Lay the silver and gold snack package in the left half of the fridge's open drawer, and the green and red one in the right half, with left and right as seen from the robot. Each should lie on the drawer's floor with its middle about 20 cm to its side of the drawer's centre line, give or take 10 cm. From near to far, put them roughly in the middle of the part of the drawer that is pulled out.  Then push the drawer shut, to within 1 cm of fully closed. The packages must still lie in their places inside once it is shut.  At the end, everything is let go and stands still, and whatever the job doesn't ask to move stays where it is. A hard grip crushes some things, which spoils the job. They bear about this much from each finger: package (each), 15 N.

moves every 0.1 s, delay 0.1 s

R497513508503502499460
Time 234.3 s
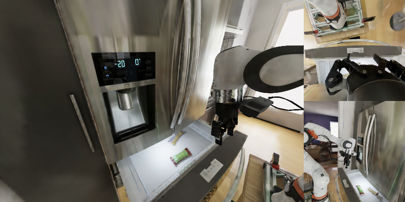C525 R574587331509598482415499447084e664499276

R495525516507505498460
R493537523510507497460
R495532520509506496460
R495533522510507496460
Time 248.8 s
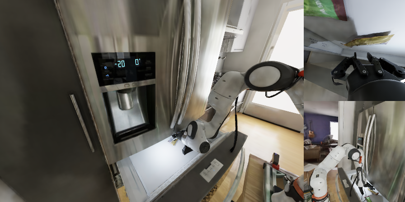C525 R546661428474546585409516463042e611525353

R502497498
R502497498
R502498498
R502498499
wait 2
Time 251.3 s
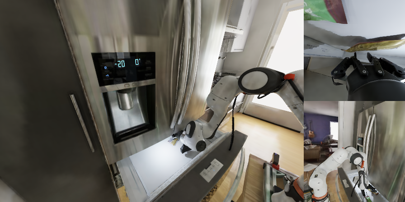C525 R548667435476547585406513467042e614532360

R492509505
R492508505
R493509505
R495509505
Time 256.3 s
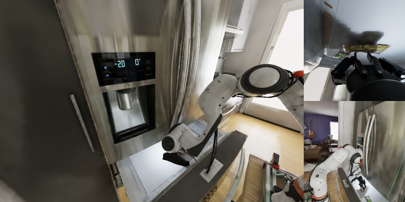C525 R546668398534574559410507542042e604532353

R476513464496519503500
R474513465496517504500
R472512466495515504500
R469512468495513505500e481518495
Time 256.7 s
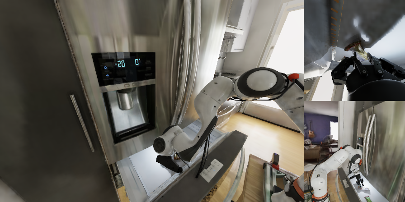C525 R538669386539577551417505555042e599535352

R468511470494511506500e481516494
R466510471495510506500
R464510472494508507500
R465511474494507508500
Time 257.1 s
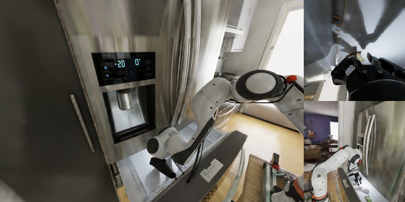C525 R531669378538581545420503560042e596536350

R468512477494507507500
R473512480494507506500
R480512486495506505500e489511496
R482512488495505504500e489510495
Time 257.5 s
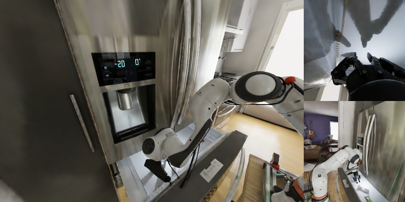C525 R523669372534584542421501562042e594537348

R484511489496505503500
R485509491497505503500
R485508492497504503500
R486509492497504503500
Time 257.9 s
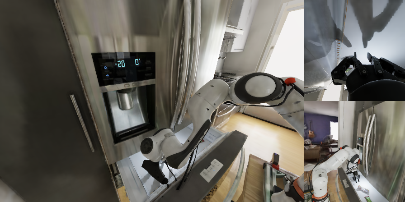C525 R519670369531587539422500563042e592538347

R487509492497505503500
R488510492497505502500e490507493
R489510493497505502500e489507493
R491509495498504501500
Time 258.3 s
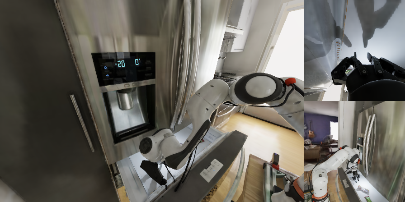C525 R517670367530588537423499564042e592538346

R493507497499503501500
R494506499499503501500
R495505500499503501500
R496505500499503501500
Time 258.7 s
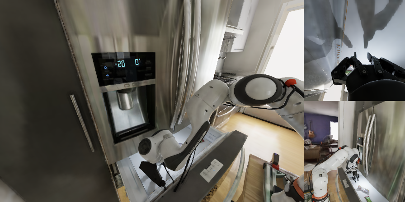C525 R516671366530588537423499564042e590538345

R496505500
R497504499
R498504498
R499504498
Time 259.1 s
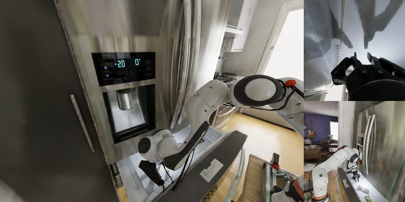C525 R515671367530588536425499566042e590539345

R499504499
R500503500
hold
hold
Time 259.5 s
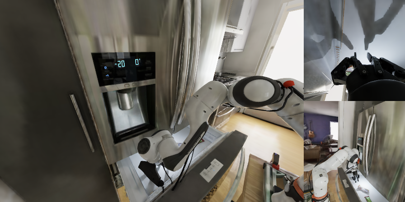C525 R515673366530588535425499566042e589539345

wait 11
R504480502500498500500
R508461503500497501500
R521460510501491503540
R536464517501486504540
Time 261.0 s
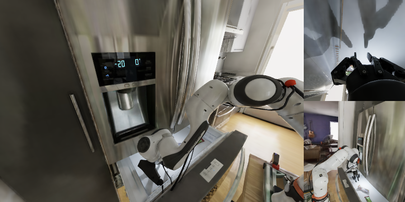C525 R514669367529589536425498566044e591537345

R545475520501483504539e542446492
R553486522500481504529e542451492
R555492523500479504520
R552494521500479503511
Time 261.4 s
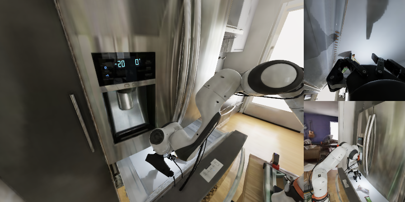C525 R524663375517590540416492553083e601525345

R550495522497479502500
R545496521495480501500
R539496521494481501500
R529496515496485501500
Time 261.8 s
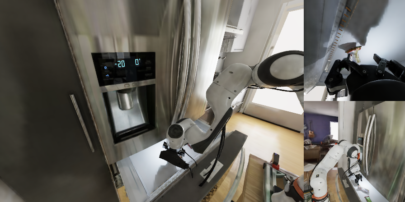C525 R536664383507592539408491538084e610519346

R524497512496487501500
R519497508496488500500
R516497507496489500500
R515497507497490500500
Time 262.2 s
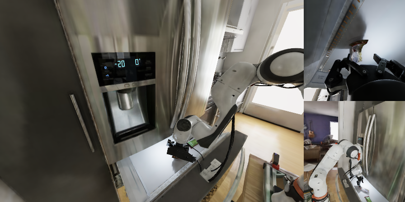C525 R541665386503594535405491531084e615518348

R514497506497491500500
R514497505497492500500
R513497505497492500500
R513497505498493500500
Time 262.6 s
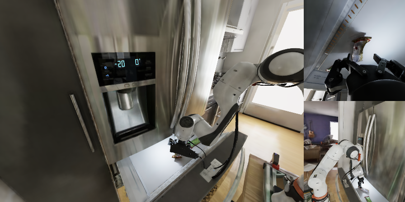C525 R544665389500595532403491524084e618518350

R512498504498493500500
R510497501498495500500
R508497499499496500500
R506497498499496499500
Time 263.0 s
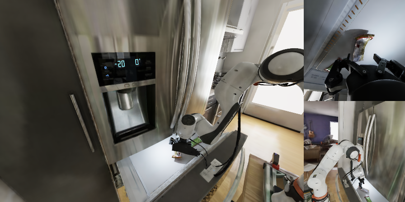C525 R545665391498595530403491522084e620518351

R505497497499497499500
R505497498499497499500
R505497498
R505497498
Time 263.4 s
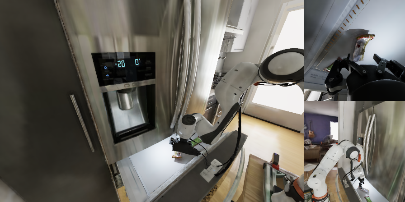C525 R546665391498595530402492520084e620518351

R504497498
R503497498
R501497498
R500498499
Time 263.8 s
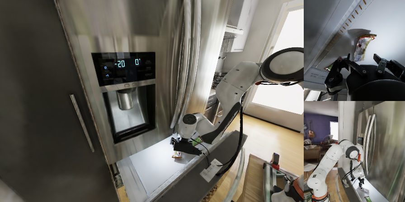C525 R547665391498596530402493519084e621517350

hold
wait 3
R498510505502502499500
R497518510504505497500
R497525512504506497500
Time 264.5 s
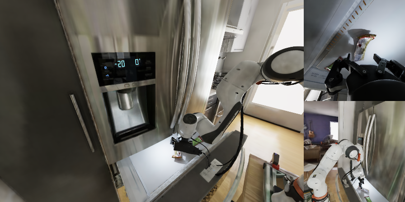C525 R547664390499595530402493519084e621517350

R494530514505506497500
R492527512505504498500
R492526511504503498500
R492524510504502499500
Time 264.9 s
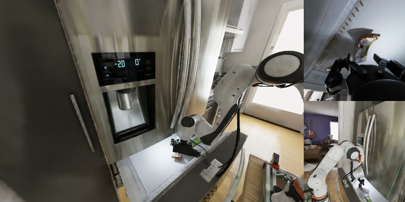C525 R548669391502595531403495523084e619520352

R493522510504502499500
R494518510504502499500
R494517509504502499500
R494517509504502499500
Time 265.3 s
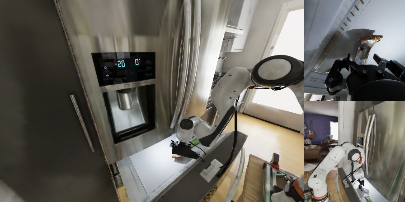C525 R547673392503595531403495523084e617523354

R494518509504501499500
R494519509504501499500
R494517508504501500500
R494514508504502500500
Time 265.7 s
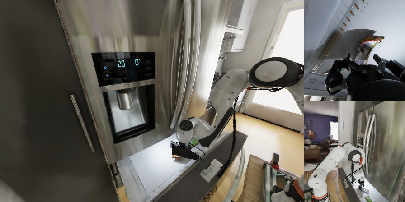C525 R547675392503595531403495523084e616524355

R494511508504502500500
R495511507503501500500
R495511507503501499500
R495511507503501499500
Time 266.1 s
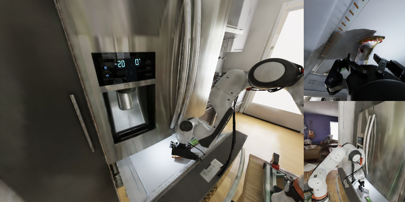C525 R547676393502595532403495524084e616525356

R496510506503501499500
R497508503
R499505502
R500503501
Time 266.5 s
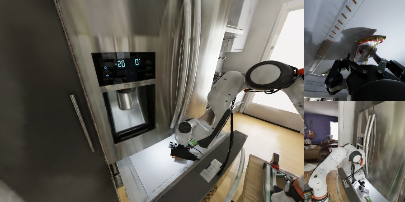C525 R546678394503594533403495524084e614527356

hold
hold
hold
hold
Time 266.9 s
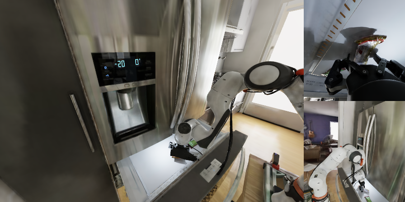C525 R546678394503594534403495524084e614527356

hold
R497500498500496500500
R493499497500491499500
R489499496500486498500
R488499495499483498500
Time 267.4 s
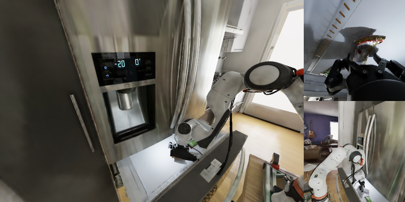C525 R545678394503594535402495521084e613527356

R487500495499482497500
R487500495498481498500
R486500495498480498500
R485499495498480498500
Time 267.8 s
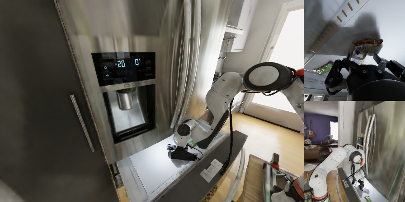C525 R541678393500593537400498504084e612528356

R483499495499479499500
R480498495499479499500
R476497493499478499500
R472496491499477499500
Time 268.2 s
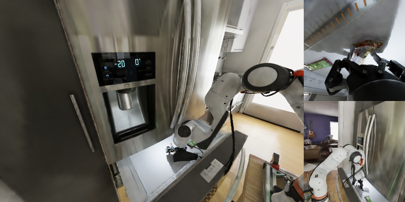C525 R538678392497593537401501488084e611529356

R468496487499476500500
R465496483499476500500
R463497479499478500500
R462497477498479501500
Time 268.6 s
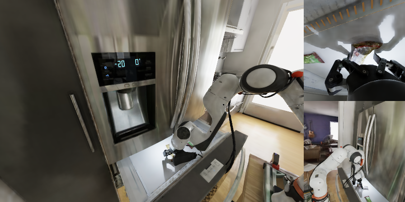C525 R530678387491593536406504466084e608530355

R461497475498481501500
R461497474497483501500
R462497475497486501500
R462497475496488501500
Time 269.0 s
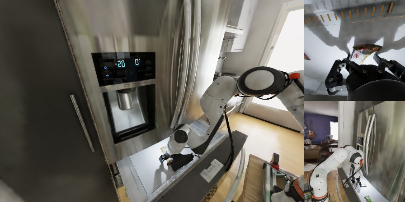C525 R520679378486593534413504452084e605532354

R462497475496491500500e486509496
R463497475495494499500e485510495
R464497477495496498500
R468498479496497498500
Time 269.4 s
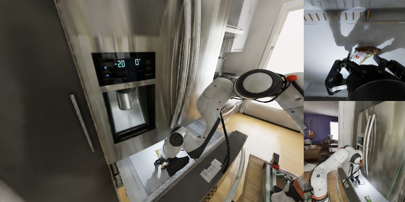C525 R511678370484594530416502446084e600535353

R473498483496498498500
R481498491497498498500
R485497494497499499500
R487497496497499499500
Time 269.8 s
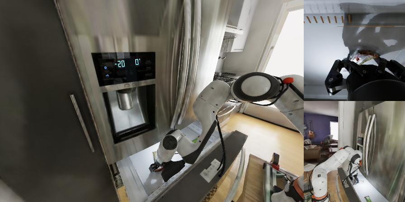C525 R504679365484595528416502446084e597537351

R487497495497499498500
R487497495497499498500
R487497494497499498500
R487497494497498499500
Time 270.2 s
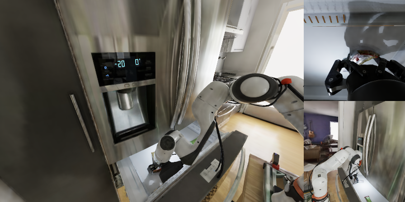C525 R502679363485595528416503446084e596538351

R488497494497498499500
R490497496497499499500
R492497498497499498500
R494497499498499498500
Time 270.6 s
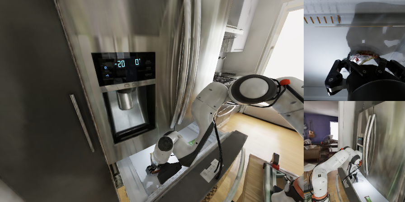C525 R500679362485595527416502446084e595539351

R495497500498498499500
R496497500498498499500
R496497500498498499500
R496497500
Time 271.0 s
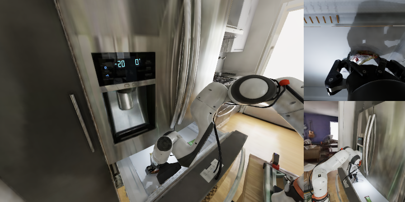C525 R500679361486595526416502446084e595540351

R497497501
R499497501
R501498502
R502498501
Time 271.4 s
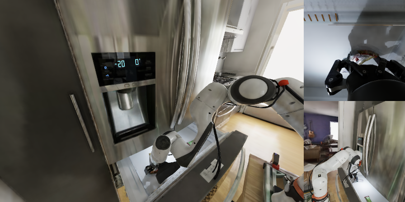C525 R498679361486596525417502445084e595540351

R502499501
R502499500
hold
R502500499
